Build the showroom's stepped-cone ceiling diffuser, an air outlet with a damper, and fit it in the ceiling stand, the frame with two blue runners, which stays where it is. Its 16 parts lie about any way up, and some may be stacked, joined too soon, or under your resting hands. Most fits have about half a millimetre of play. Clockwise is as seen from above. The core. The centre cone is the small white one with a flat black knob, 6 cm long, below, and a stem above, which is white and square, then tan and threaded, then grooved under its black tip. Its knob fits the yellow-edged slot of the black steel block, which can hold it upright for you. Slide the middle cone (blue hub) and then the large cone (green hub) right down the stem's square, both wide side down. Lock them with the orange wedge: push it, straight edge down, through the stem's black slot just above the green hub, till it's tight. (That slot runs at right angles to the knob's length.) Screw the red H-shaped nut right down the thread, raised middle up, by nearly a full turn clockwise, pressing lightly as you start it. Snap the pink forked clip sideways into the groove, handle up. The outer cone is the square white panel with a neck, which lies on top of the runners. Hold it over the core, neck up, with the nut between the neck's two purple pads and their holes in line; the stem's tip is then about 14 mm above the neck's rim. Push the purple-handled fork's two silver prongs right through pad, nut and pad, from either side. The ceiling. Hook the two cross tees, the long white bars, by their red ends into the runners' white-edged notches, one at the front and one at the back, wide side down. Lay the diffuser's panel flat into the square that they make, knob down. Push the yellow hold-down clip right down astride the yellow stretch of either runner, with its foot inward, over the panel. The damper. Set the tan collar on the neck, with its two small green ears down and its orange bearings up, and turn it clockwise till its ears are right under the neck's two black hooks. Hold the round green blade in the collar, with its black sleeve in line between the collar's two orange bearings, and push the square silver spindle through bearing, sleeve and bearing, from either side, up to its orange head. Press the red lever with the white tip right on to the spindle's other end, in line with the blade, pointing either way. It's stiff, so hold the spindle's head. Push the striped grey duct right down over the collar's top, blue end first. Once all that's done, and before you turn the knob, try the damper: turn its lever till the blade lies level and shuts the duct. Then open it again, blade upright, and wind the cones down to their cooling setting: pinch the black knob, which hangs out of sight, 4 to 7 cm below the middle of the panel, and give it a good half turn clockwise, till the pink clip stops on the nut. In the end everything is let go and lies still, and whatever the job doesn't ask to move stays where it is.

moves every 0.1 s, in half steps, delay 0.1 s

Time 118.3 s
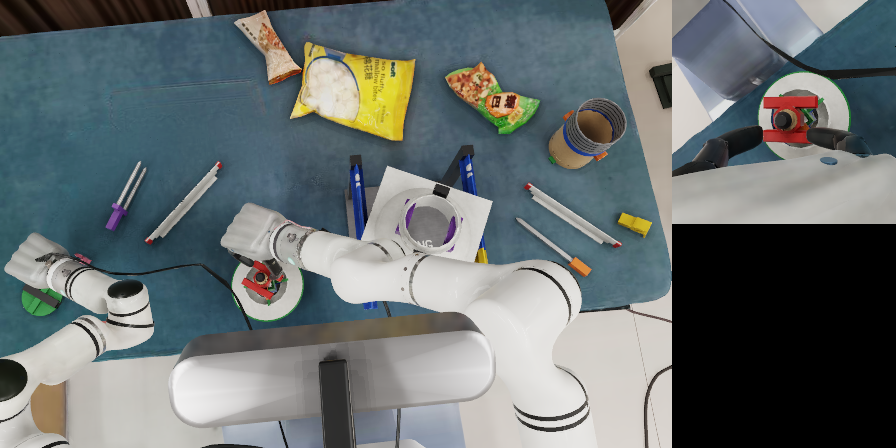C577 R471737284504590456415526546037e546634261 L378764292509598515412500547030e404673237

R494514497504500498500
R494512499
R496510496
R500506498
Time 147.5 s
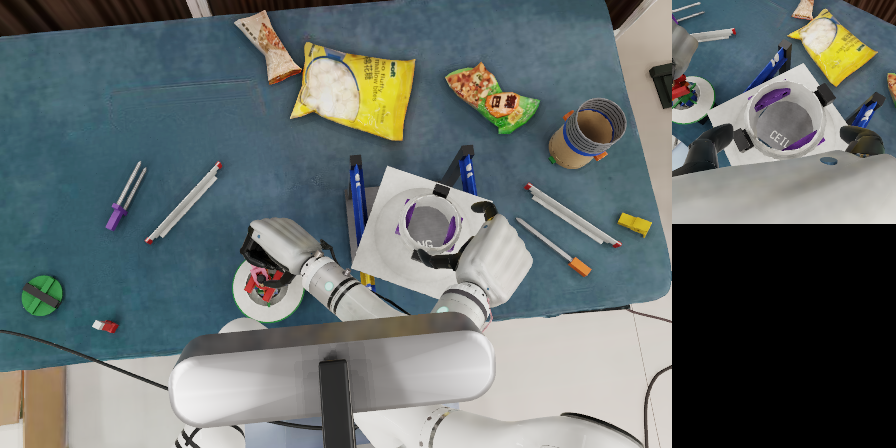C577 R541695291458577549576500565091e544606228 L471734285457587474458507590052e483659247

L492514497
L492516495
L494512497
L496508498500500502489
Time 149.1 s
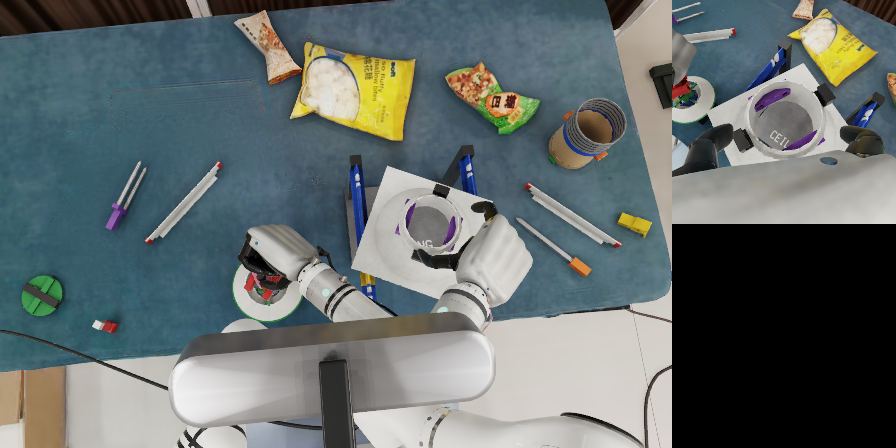C577 R541695291458577549576500565091e544606228 L470737283457586473457507590033e484660247

hold
L500500502500502500525
L500500502500502500525
L500500502500500500519
L500500500500500500506
hold
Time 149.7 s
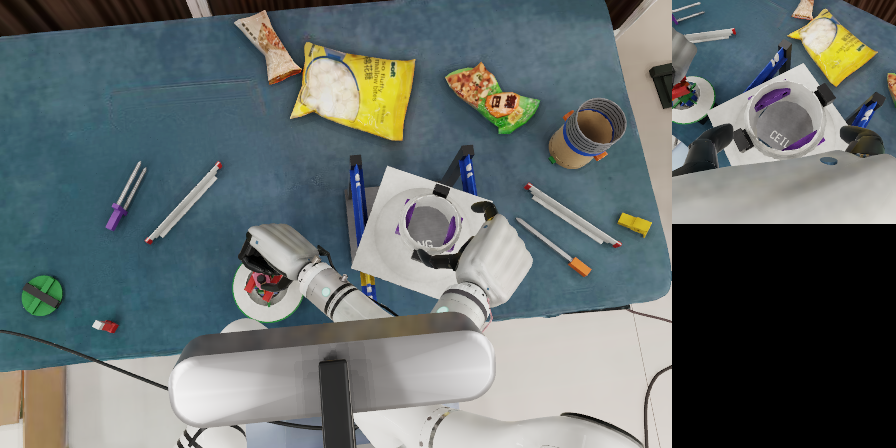C577 R541695291458577549576500565091e544606228 L471737284457587474458507590045e484660247

hold
hold
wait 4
L499484510504496496479
L498468520509494493479
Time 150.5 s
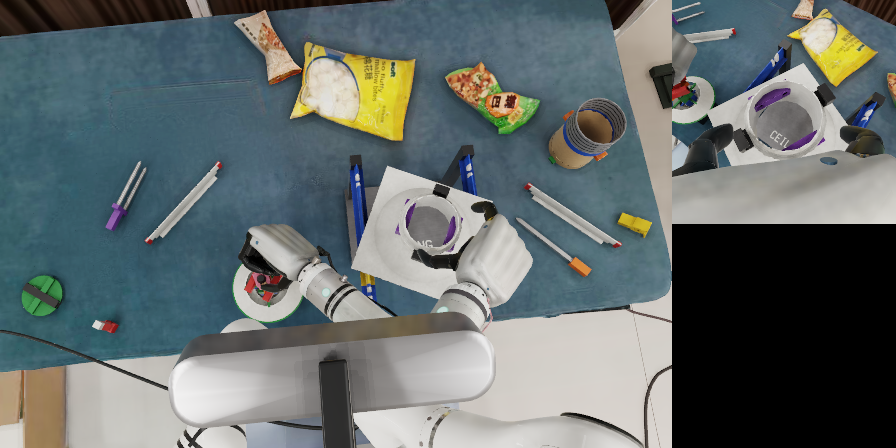C577 R541695291458577549576500565091e544606228 L471736284458587474458506590042e482659248

R493514507 L472486523517488488490
R486528517 L446514521522486482500
R488524515 L451516509511490489500
R489522513 L451520509511490489500
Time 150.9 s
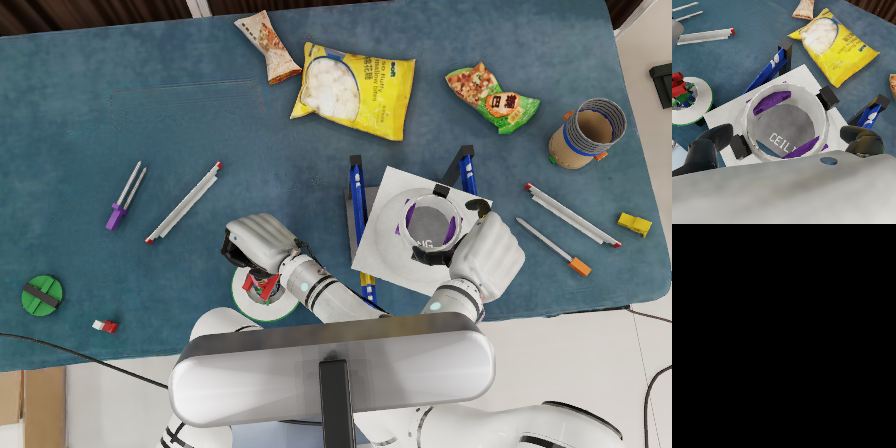C577 R539699293458577549576500565091e541608230 L464735289468593483451499587030e476656251

R486524517 L443532512518486482500
R500500500 L500500500500500500500
R500500500 L500500500500500500500
R498502502 L521504490
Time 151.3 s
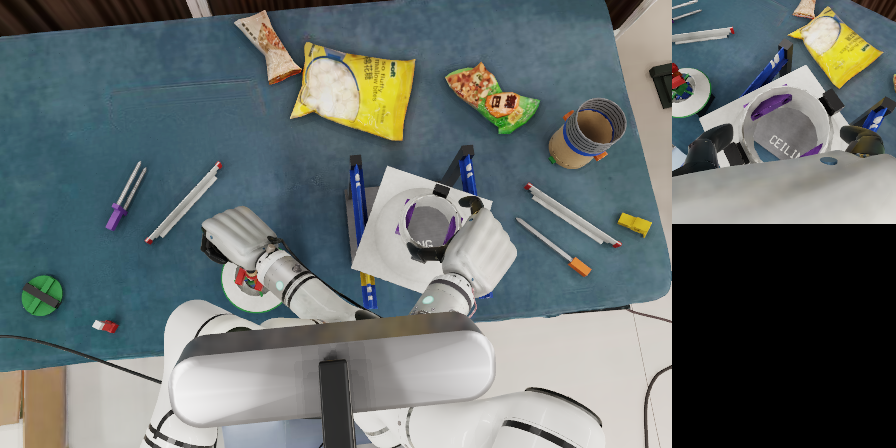C577 R538700295459577549576499565091e539610232 L461735292475596492448494585029e472655252

R496506502 L515502493
L506500499
hold
hold
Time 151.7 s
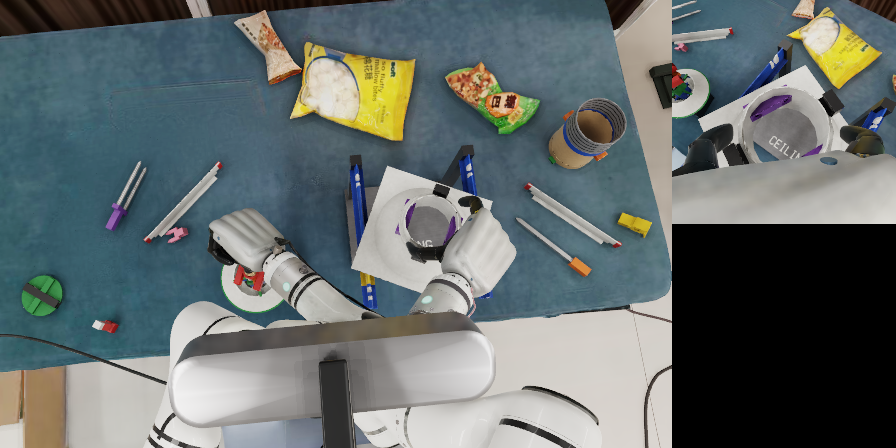C577 R538701295458577549576499565091e539610232 L462735291475596491448494585029e473655252

hold
hold
hold
L498470500
L494440501502500498500
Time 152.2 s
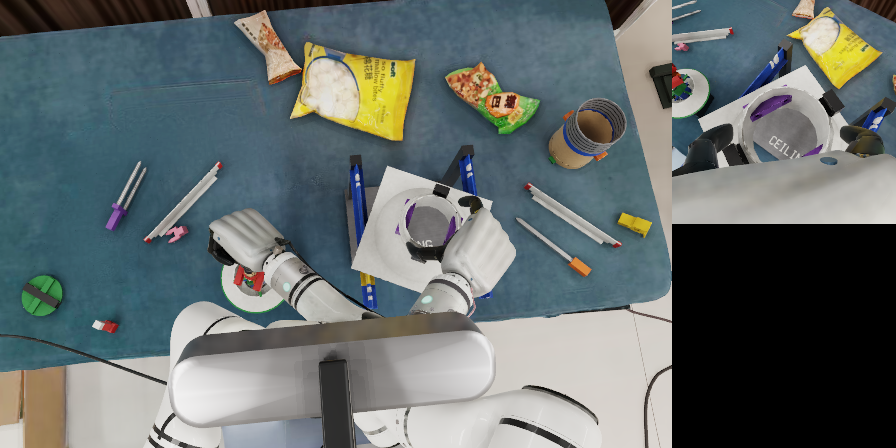C577 R538701295458576549576500565091e539610232 L462734290475596490448495586029e471654253

L468460519511504493500
L445498529515506489500
L435516526511506489500
L445530525511506491500
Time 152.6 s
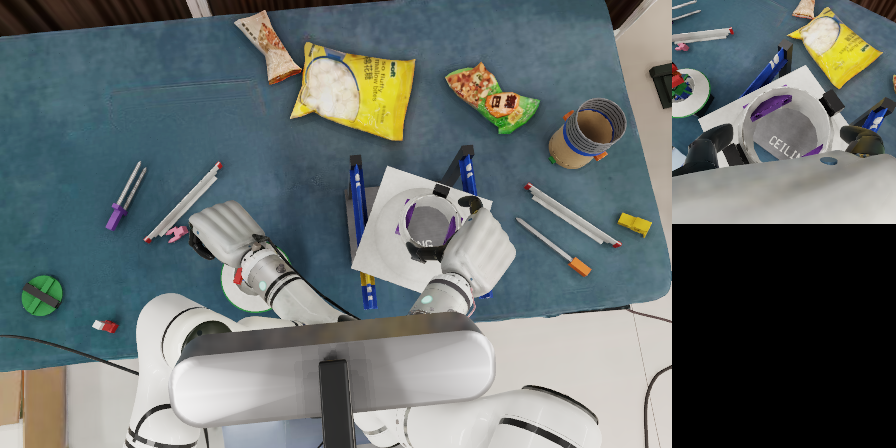C577 R538701295458576549576500565091e539610232 L454730295481598499451491587029e463650254

L449544523511506491500
L452556519509506491500
L467538511505504494500
L467538511504504496500
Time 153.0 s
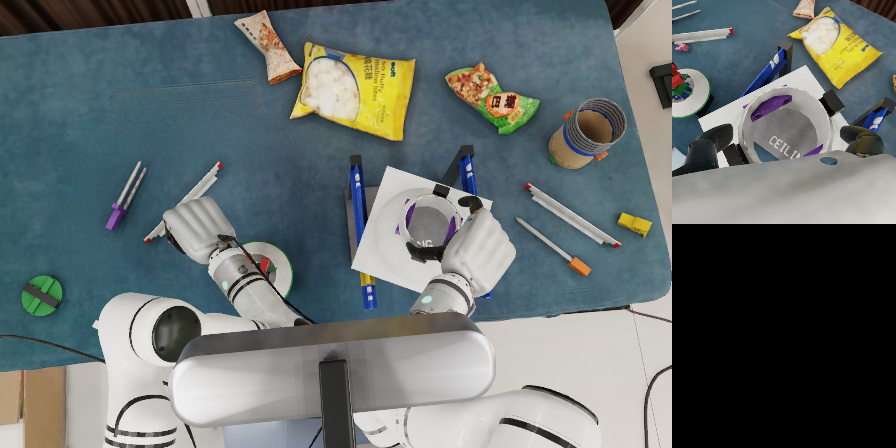C577 R538701295458576549576500565091e539610232 L445739299487599507453488588029e454654256

L462546518509504493500
L452558515509504493500
L469540509505504494500
L471542507505504494500
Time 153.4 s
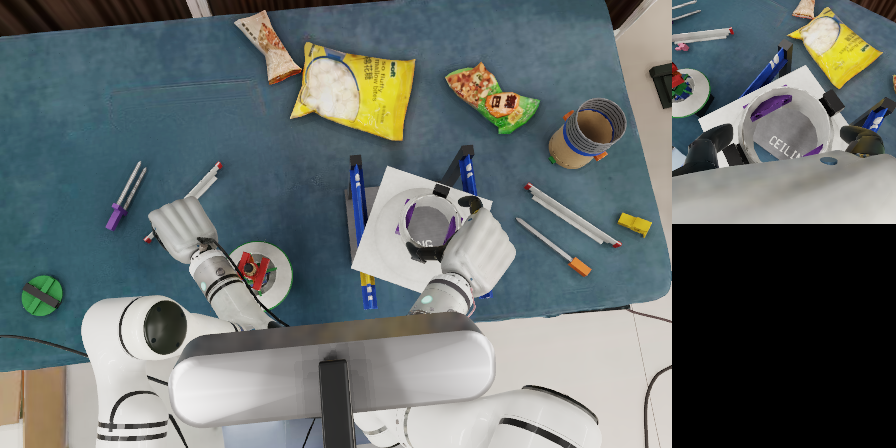C577 R538701295458576549576500565091e539610232 L438747302492599513455485588029e448661257

L468552515509504493500
L461560512507504495500
L473542507502504496500
L480536504502502496500
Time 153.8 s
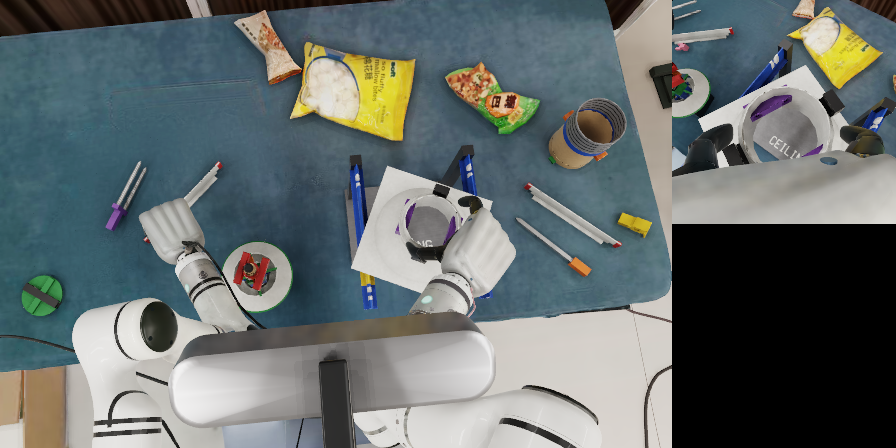C577 R538701295458577549576500565091e539610232 L432757305496598518457482589029e444668256

L483536506
L484536502502502498500
L488528503e481528492
L488522501502502498500e481522492
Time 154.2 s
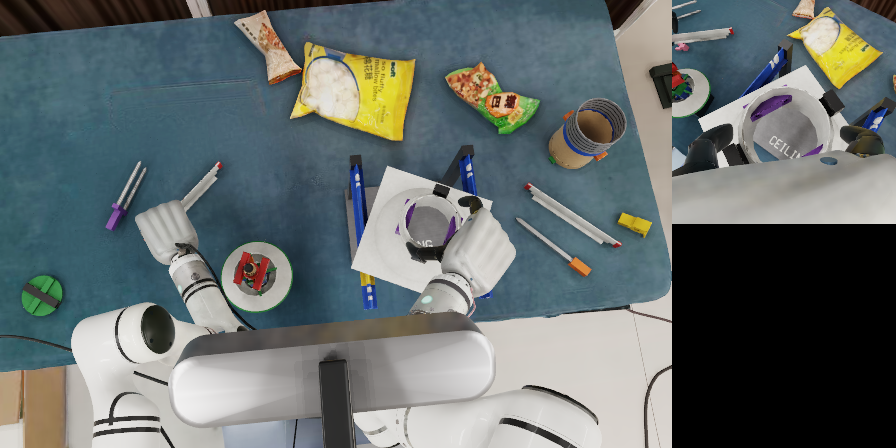C577 R538701295458577549576500565091e539610232 L429763307498598521458480589029e442673255

L492518501
L492516501
L494516501500500498500
L494516501
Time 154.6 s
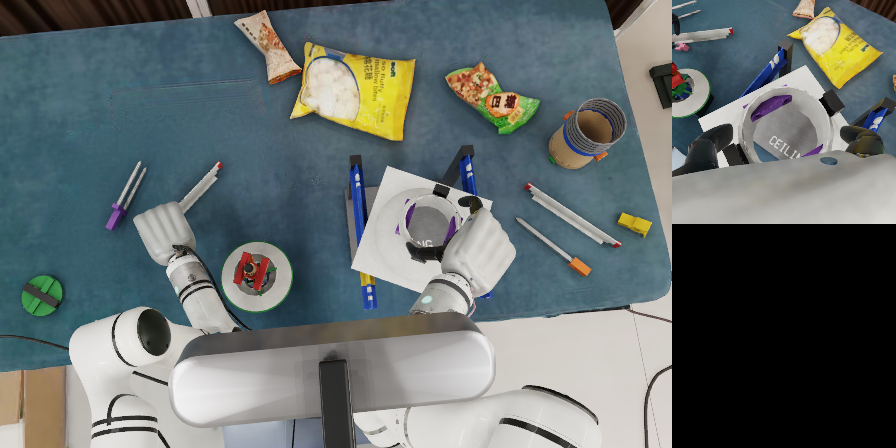C577 R538701295458577549576500565091e539610232 L428766308500598522458480589029e440676254

L492514501500502498500
L494510501
L496506500
hold
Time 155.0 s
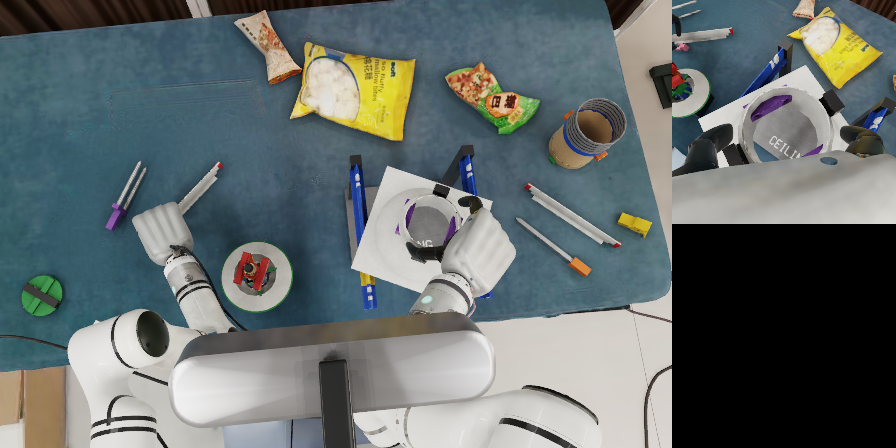C577 R538701295458577549576500565091e539610232 L427767308500598522459480589029e439678253

hold
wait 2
L496518504502498498495
L495530506502498498495
L498532502
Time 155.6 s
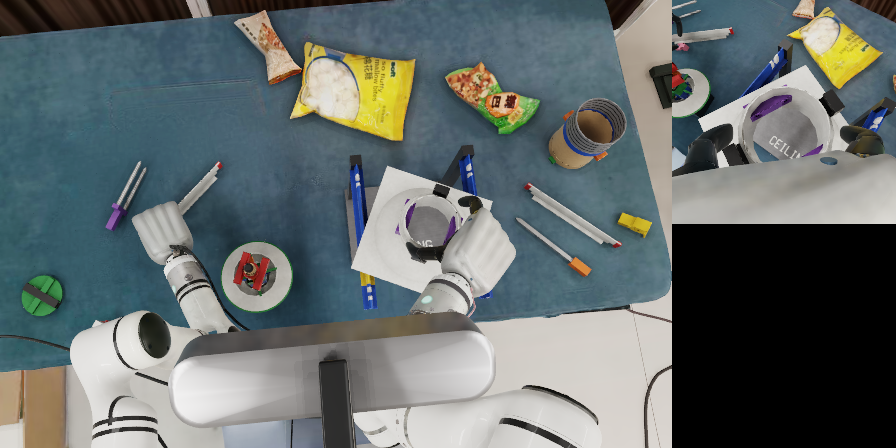C577 R538701295458577549576500565091e539610232 L426770309501597523458479588025e439680253

L500520502
L498516502
L498516502
L500516502
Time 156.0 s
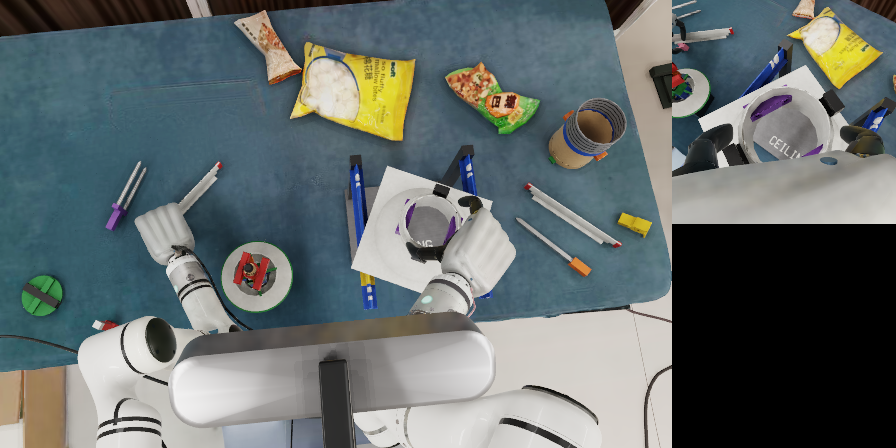C577 R538701295458577549576500565091e539610232 L426774309501597523458479588025e440684251

L500514502
L500514502
L500516502
L500514502
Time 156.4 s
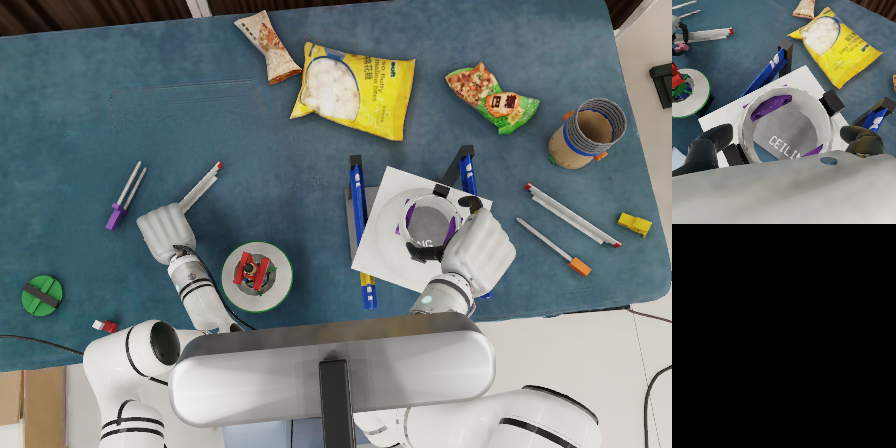C577 R538701295458577549576500565091e539610232 L426777310501597523458479588025e441686250

L500508500
hold
L500500498500500500478
L500500498500500500478
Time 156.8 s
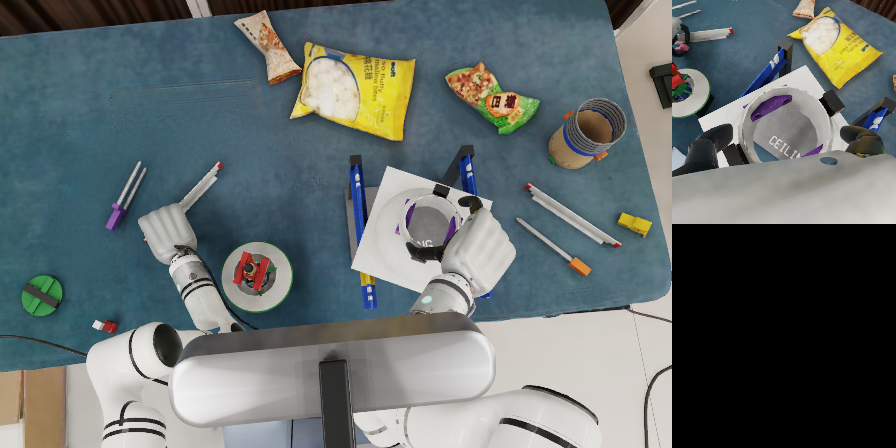C577 R538701295458577549576500565091e539610232 L426778310501597523458480588013e441687250

L500500500500500500493
L498500500500500500493
L498500500500500500493
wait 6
L501478490
L502456480
L483454468502516502493
